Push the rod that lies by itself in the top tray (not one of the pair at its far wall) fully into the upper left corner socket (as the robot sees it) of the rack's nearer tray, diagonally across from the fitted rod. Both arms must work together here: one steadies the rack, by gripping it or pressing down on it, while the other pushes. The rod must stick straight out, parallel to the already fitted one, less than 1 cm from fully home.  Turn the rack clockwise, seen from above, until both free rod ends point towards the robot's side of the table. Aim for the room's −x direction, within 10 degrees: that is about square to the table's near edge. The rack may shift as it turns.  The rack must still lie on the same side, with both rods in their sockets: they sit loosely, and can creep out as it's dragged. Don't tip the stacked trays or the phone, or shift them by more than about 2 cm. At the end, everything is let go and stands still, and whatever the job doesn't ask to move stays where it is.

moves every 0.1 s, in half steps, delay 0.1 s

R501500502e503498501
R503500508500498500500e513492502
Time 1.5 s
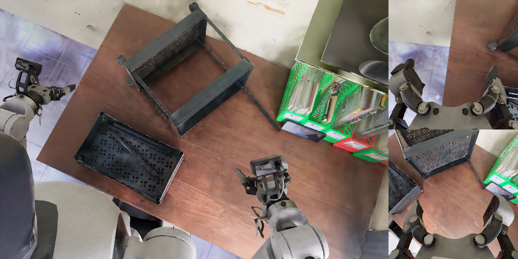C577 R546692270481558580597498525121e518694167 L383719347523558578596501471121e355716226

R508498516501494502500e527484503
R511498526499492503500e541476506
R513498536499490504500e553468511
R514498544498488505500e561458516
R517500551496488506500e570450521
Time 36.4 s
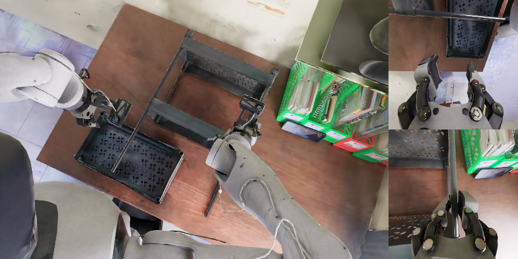C577 R551720306543570558587486453013e554625217 L434694304512599495461500408050e350613293

R502500493e488472515
R502500493e484466521
R504500492
R503502490
R502502493
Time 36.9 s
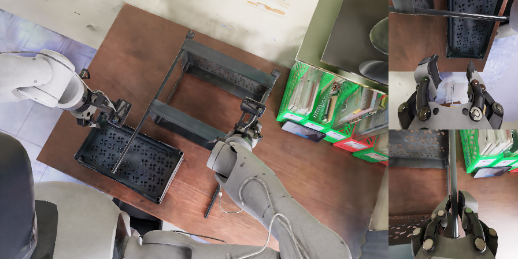C577 R552720304543569558587486453013e552620219 L434694304512599495461500408050e351613293

Re493488511
Re493488511
hold
hold
hold
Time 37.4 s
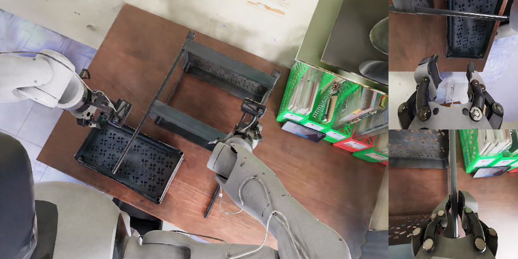C577 R552720304543569558587486453013e551619220 L434694304512599495461500408050e351613293

R499500498500502500540
R499500498500502500540
R498500501500500500534
R499498503500500500515
hold
hold
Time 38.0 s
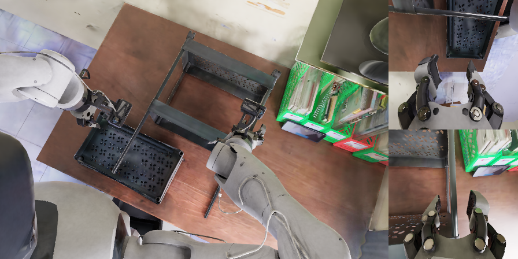C577 R552720303543570557587485452054e550618219 L434694304512599495461500408050e351613293

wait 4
R500476500
R500450500
R504418511
R509400520e442410481
R511430517e455436493
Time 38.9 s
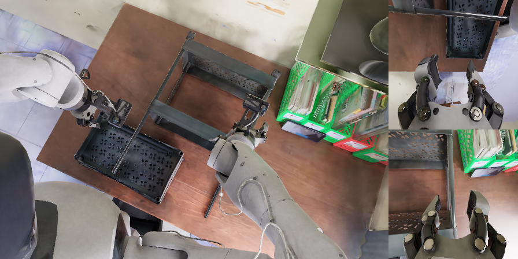C577 R551710304542571556587486452054e547611217 L434694304512599495461500408050e351613293

R509470507502498495500
hold
hold
hold
hold
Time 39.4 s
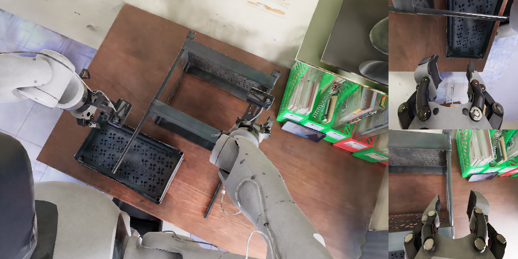C577 R553704305543570557587485452054e542604216 L434694304512599495461500408050e351613293

hold
hold
hold
hold
hold
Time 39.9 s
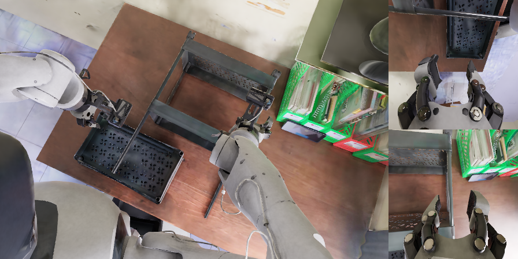C577 R553704305543570557587486453054e542604216 L434694304512599495461500408050e351613293

hold
hold
hold
hold
hold
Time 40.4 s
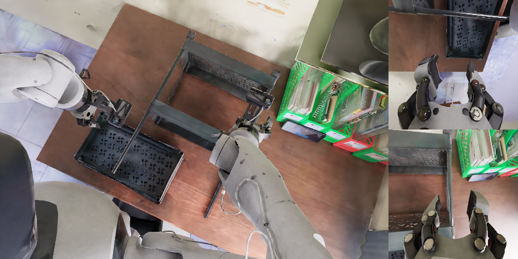C577 R553704305543570557587486453054e542604216 L434694304512599495461500408050e351613293

done
